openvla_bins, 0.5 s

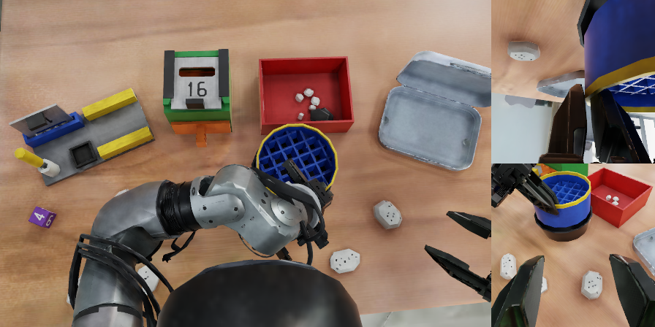R 251 89 527, -72 -44 53, 64 -72 28, 49. L 114 39 604, 51 -17 85, -59 -78 20, 6. Camera 689, 0 -25 -97

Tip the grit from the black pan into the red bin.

128 128 128 128 128 128 157 128 129 133 129 126 128 0
